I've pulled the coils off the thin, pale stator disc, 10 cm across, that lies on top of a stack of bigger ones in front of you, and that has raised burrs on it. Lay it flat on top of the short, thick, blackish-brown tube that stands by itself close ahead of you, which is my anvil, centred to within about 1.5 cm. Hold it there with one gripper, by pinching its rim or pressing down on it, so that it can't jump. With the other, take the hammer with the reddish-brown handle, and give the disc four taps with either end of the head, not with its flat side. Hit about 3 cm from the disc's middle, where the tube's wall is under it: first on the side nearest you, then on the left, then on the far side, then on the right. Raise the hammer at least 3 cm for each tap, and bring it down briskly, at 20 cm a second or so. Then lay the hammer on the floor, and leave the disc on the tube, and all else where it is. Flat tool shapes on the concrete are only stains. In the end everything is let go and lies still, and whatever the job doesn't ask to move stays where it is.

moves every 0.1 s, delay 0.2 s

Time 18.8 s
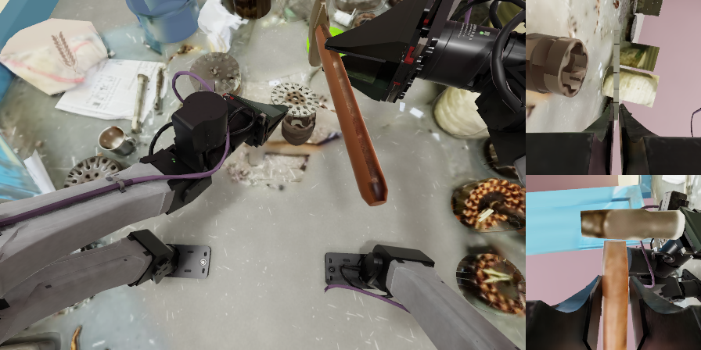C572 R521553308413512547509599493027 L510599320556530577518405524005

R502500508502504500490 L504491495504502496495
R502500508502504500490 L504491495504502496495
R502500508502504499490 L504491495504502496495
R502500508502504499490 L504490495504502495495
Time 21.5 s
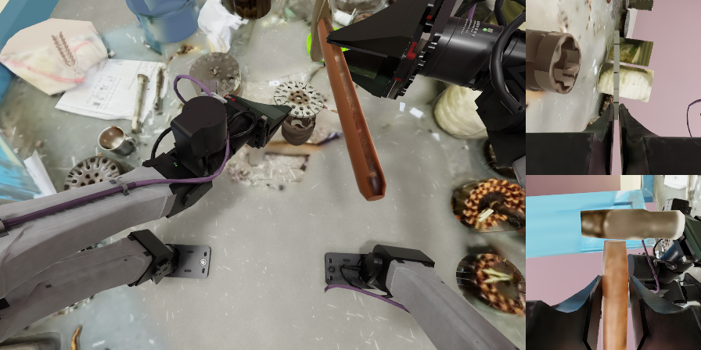C572 R521552309414511550509599494027 L511598319558526577516403520005

R501520505 L502520496502502497495
R501525506 L503518497502501497495
R501527506 L504515498503501496495
R501529505 L504514499503501496495
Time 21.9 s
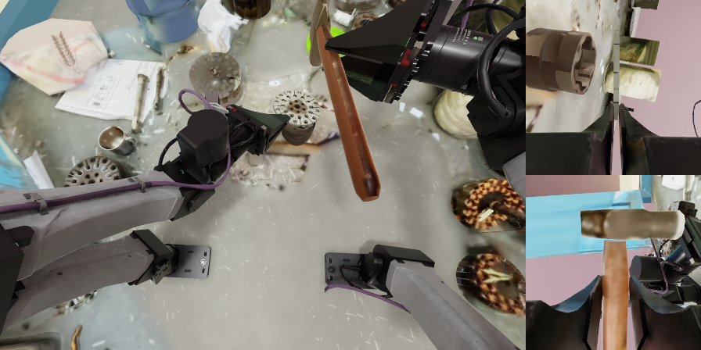C572 R521557310414511550509599493027 L510607317558527577517404521005

R501530504 L502515500502501497495
R501531502 L500514500501500498495
R501530501 L498518497498500501495
R501528500 L495523494495500504495
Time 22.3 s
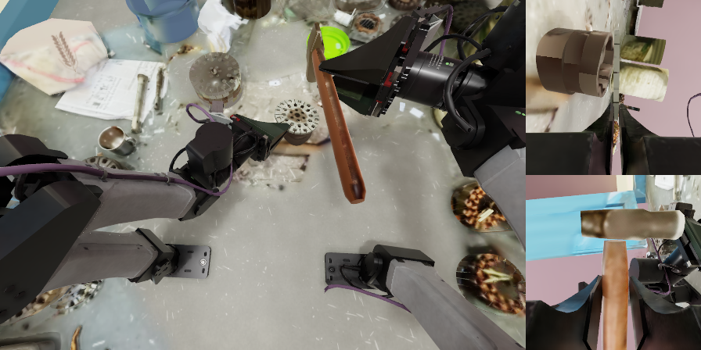C572 R521567310414512550508599491027 L512612317560524577515403519005

R501526499503500499490 L494529493493500506495
R500524498503500499490 L492536491491500508495
R500523497503499499490 L491544489489500509495
R500520497 L489552487487500512495
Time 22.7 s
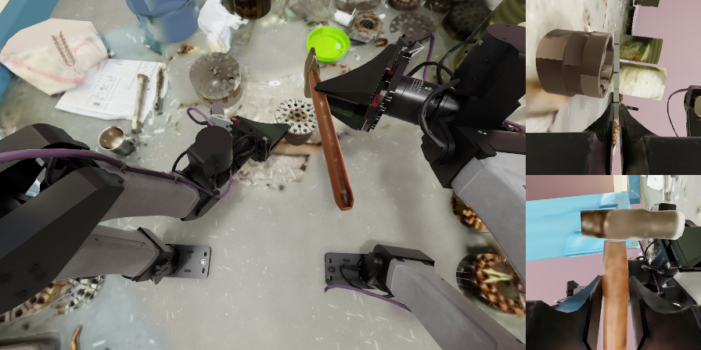C572 R522576309414512550508599491027 L511612317560522577514402517005

R500519497 L487561485484501514495
R500516496503499500490 L485569483482501517495
R499515495503499500490 L483578481479501519495
R499513495 L482585478477501521495
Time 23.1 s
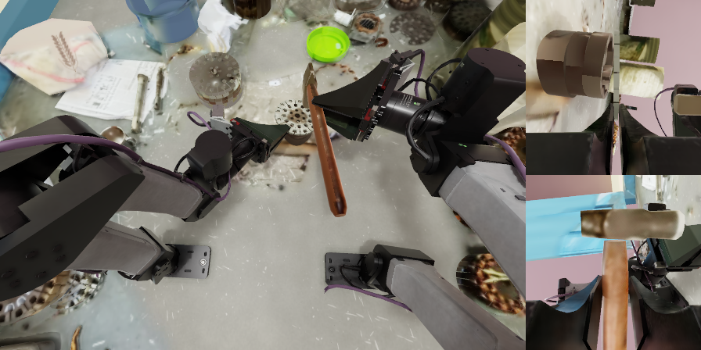C572 R522582308414512550508599491027 L511613317560519578512402515005

R499510496 L480590476475501523495
R499506498 L480586477475500524495
R500504498 L479581477476500523494
R500503498 L479579477476500523494
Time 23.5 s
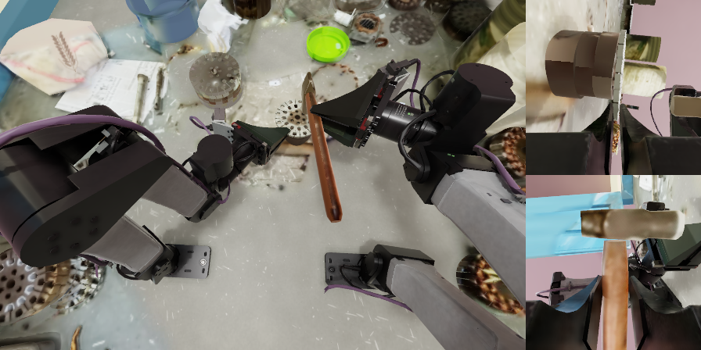C572 R522585307415511551509599494027 L512617317561518577512402514006

R499504498 L479578477476500523494
R499504498 L479578478476500523494
R499504498 L479578478476500523494
R499504497 L479578478476500523494
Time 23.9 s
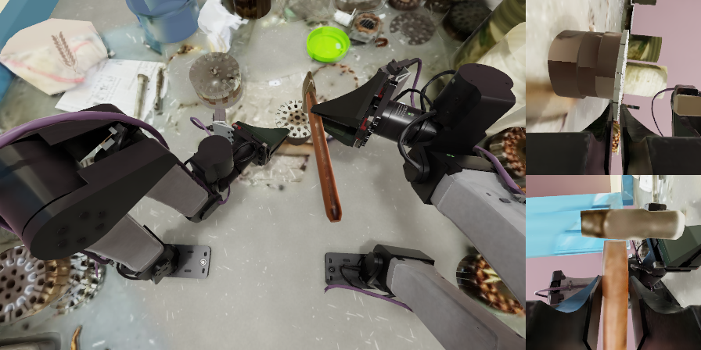C572 R522585308415510551509599495027 L512617317561518577512402514006

R499504497 L479578477476500523494
R499504497 L479578478476500523494
R499504497 L479578478476500523494
R499504498 L479578478476500523494
R499504498 L479578478476500523494
R499503498 L479578477476500523494
R499502498 L479578478475500523494
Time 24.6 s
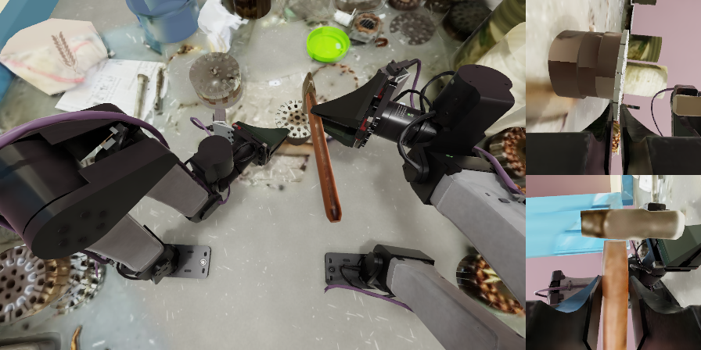C572 R522585308415511551509599494027 L512617317561518577512402514006

R499501498 L479578478475500523494
R499501498 L479578477475500523494
R499501498 L479577478476500523494
R499501498 L479578478475500523494
R499501498 L479578478475500523494
R499501498 L479578478475500523494
R499501498 L479578478475500523494
R499501498 L479578477475500523494
R499500498 L480576477476500523494
L480576478476500522494
L480575479476500522494
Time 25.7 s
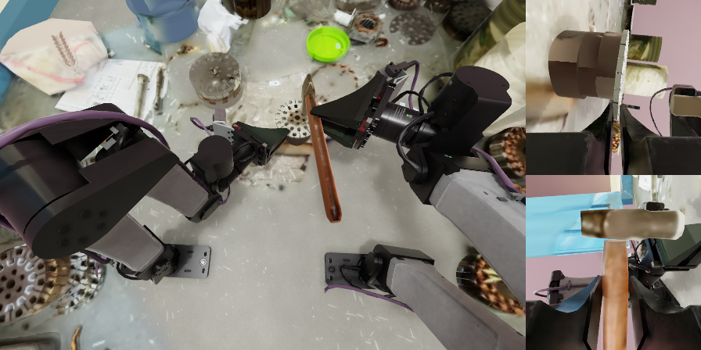C572 R522586307414511550509599493027 L512617317561518577512402514006

L485557484481500518494
L489539488485500513494
L493522492490500509494
L497506497494500505494
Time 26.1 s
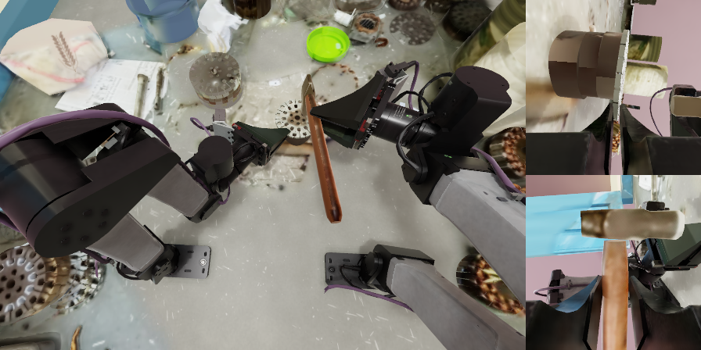C572 R522586307414511550509599493027 L512617317561518577512402514006

L499500499496500503494
L501493502499500501494
L503495505
L504498507
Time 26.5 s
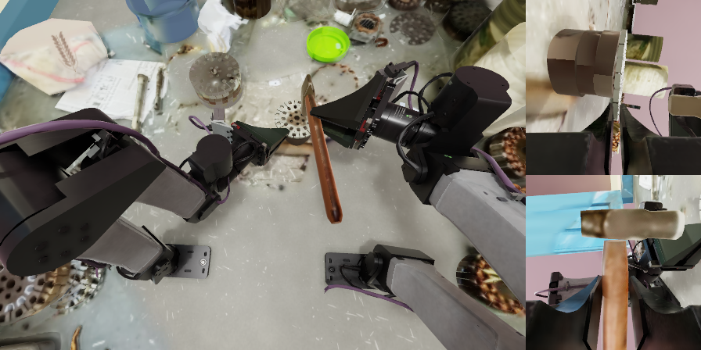C572 R522586307414511550508599493027 L511615316561519577512402514006

L503506505497500503495
L501513503495500505495
L499523500492500507495
L497531499490500509495
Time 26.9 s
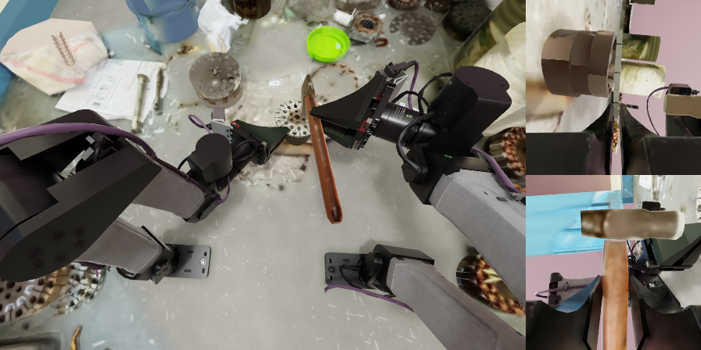C572 R522586307414511550508599493027 L511615317561518577512402514005

L495542496487500512495
L492553493484500514495
L490564490481500517495
L488574487478500520495
L486577485477500521495
L485580484475500523494
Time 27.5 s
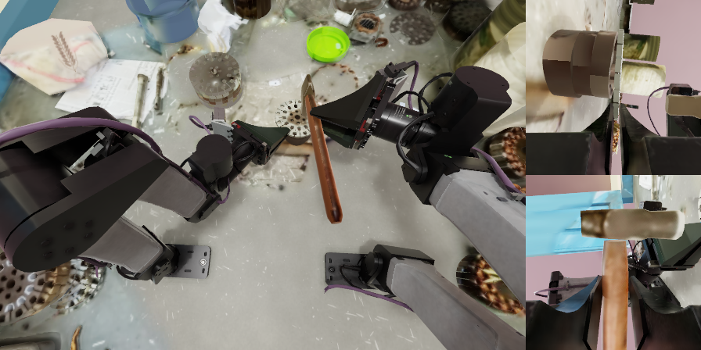C572 R522586307414511550508599493027 L511616317561518577512402514006

L484576485476500522494
L484575485476500522494
L485575484476500522494
L485575484476500522494
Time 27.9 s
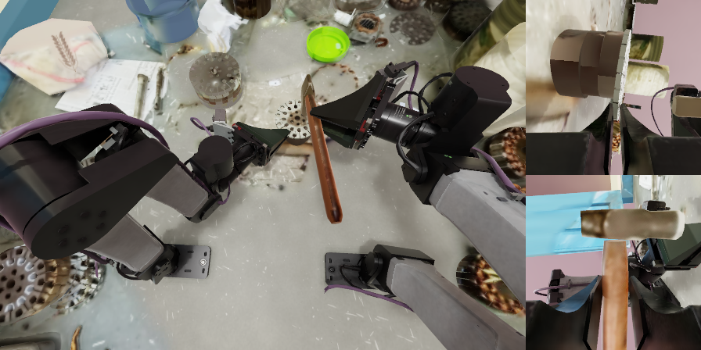C572 R522586307414511550508599493027 L512617317561519577512402514006

L485575484476500522494
L485575484476500522494
L485575484476500522494
L485575484476500522494
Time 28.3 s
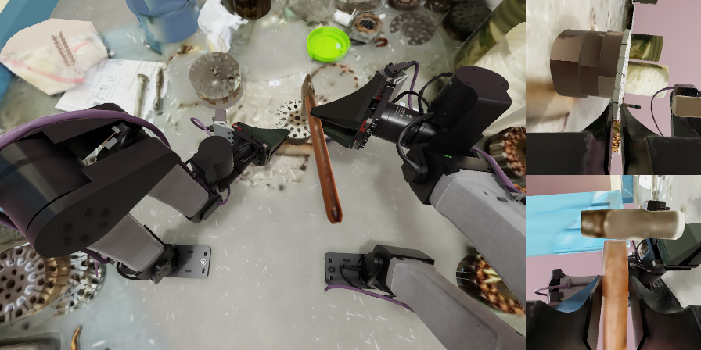C572 R522586307414511550508599493027 L512617317561518577512402514006

R500497500 L489552489482500516494
R500494500 L494529494488499510494
R500488500 L498511498492499505494
R500482500 L501494502497499500494
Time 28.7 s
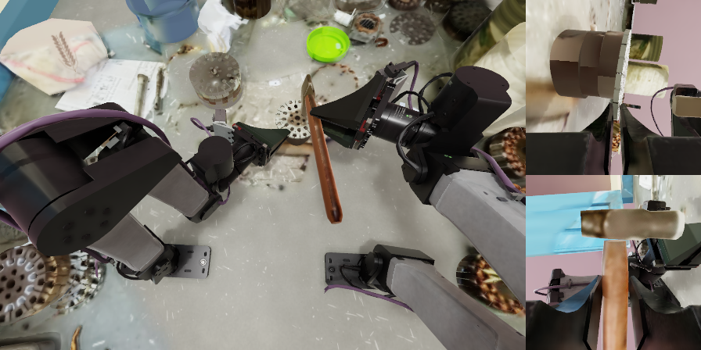C572 R522586307414511550508599493027 L512617317561518577512402514006

R500476500 L502482504497499501494
R500470501 L504469506496499501494
R500470501 L505462508496499501494
R500474500 L506465509496499502495
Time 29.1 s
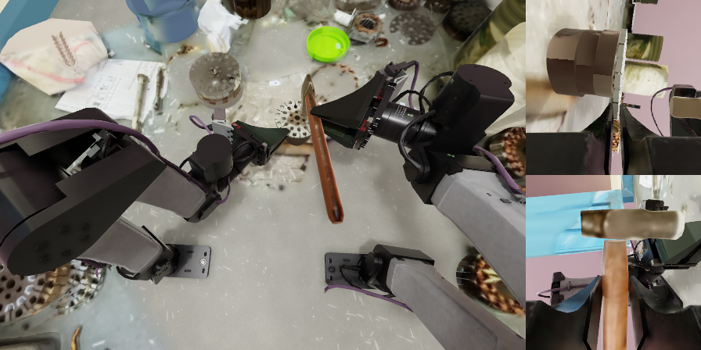C572 R522583307414511550508599493027 L512612317561519577512402514005

R500482500 L505478508496499502495
R500486500 L504487507496499501495
R500487500 L503493505
R500486500 L502492504501499498495
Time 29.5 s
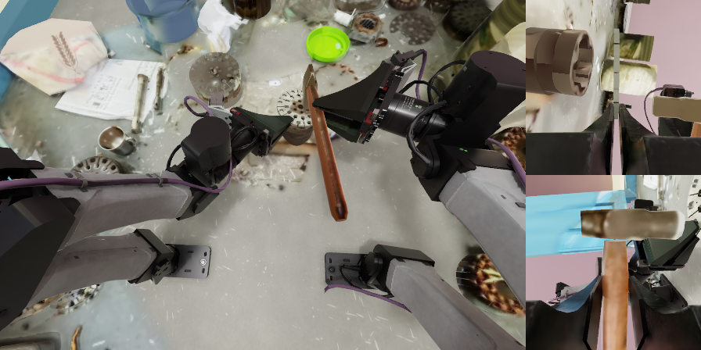C572 R522580307414511550508599493027 L512606318561523576515403517005

R500487500 L502492505503499496495
R500488500 L502497504503499495495
R500490500 L501501504503499496495
R500493500 L501502503504499495495
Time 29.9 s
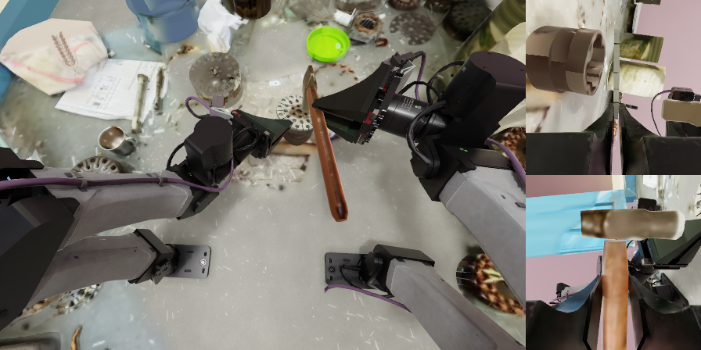C572 R522580307414511550508599492027 L512609317560526576517403519005

R500495500 L501500504504499495496
R500498500 L501505503502499496495
R500502500 L499510500499499499495
R500505500 L497515498497499502495
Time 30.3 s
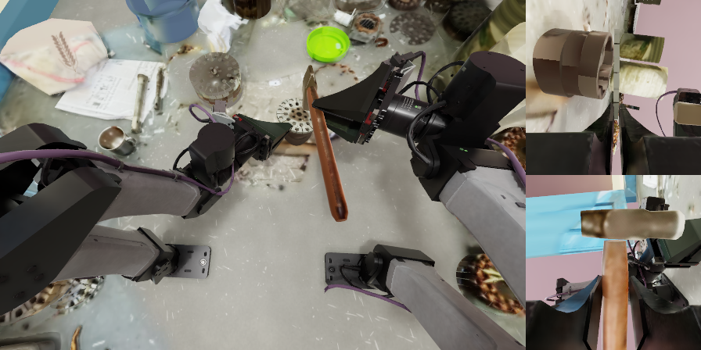C572 R522580307414511550508599492027 L513612318561522576514403517005

R500508500 L495522496494499504495
R501509501 L493529494492499506495
R501509502 L491538492490499508495
R500508502 L489547490487499511495
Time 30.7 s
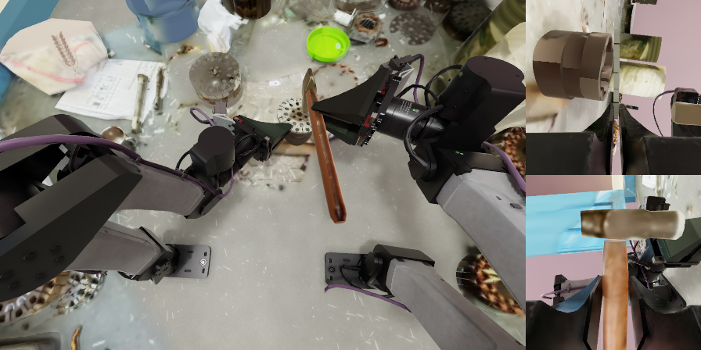C572 R521582307414511550508599493027 L513613318561520577513402515005

R500507501 L487557487484499514495
R500506501 L485568484481499517495
R501504501 L482580481478499520495
R500503501 L480590478475499523495
